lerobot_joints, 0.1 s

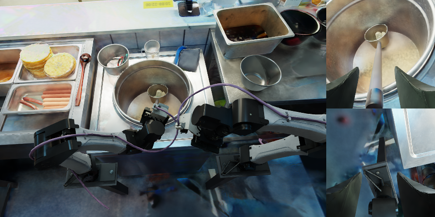R joints 78 67 73 -76 1 3, 43 -139 475, 8 35 -93, 96 -27 -1, 54. L joints -74 87 36 23 -55 -8, 224 44 381, 93 -26 -27, -33 -91 -26, 55. Camera -171 20 1152, 48 -2 -88, -6 -100 -2
{"right_j1.pos": 77.7, "right_j2.pos": 66.5, "right_j3.pos": 73.4, "right_j4.pos": -75.9, "right_j5.pos": 0.6, "right_j6.pos": 3.2, "right_grip.pos": 62, "left_j1.pos": -74.4, "left_j2.pos": 87.2, "left_j3.pos": 35.8, "left_j4.pos": 23.2, "left_j5.pos": -55.2, "left_j6.pos": -8.0, "left_grip.pos": 63}

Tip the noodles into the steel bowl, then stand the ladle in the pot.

{"right_j1.pos": 77.7, "right_j2.pos": 66.5, "right_j3.pos": 73.4, "right_j4.pos": -75.9, "right_j5.pos": 0.6, "right_j6.pos": 3.2, "right_grip.pos": 64, "left_j1.pos": -72.1, "left_j2.pos": 89.3, "left_j3.pos": 33.3, "left_j4.pos": 27.4, "left_j5.pos": -57.4, "left_j6.pos": -15.9, "left_grip.pos": 64}
